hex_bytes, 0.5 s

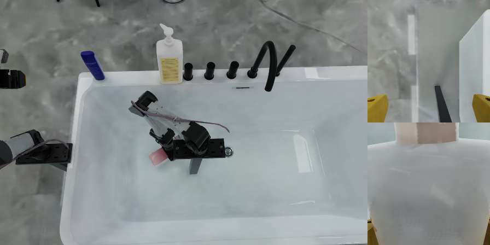R -58 1428 383, 3 100 -3, 55 -4 -83, 78. L -607 816 472, -1 92 40, 100 0 4, 74. Camera 1495, 1 93 36, 100 -2 0

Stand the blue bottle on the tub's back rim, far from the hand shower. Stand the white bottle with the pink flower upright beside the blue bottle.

7826492478B99CE69B965800800800800800800377
